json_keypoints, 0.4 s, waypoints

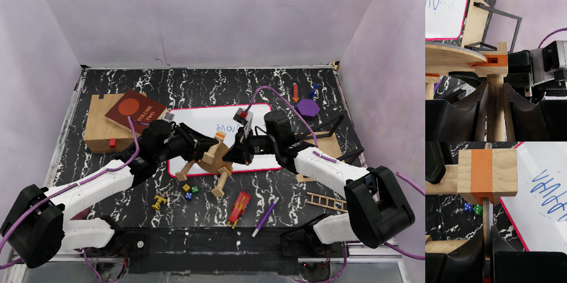R 243 -35 144, 17 91 -38, 85 -33 -41, 5. L 252 7 208, 55 -74 -38, 31 -24 92, 19. Camera -168 12 930, 51 -1 -86, 0 -100 1
{"right": {"points": [222.4, -144.6, 189.5, 232.5, -31.3, 149.4, 253.7, -39.5, 139.2]}, "left": {"points": [185.7, 96.6, 253.5, 258.0, 2.8, 226.1, 245.9, 12.0, 190.3]}}

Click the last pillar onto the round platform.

{"right": {"points": [223.3, -144.6, 189.7, 236.7, -32.2, 148.5, 253.7, -39.0, 140.5]}, "left": {"points": [185.3, 97.5, 250.3, 254.3, 6.2, 212.9, 247.9, 11.0, 194.6]}}
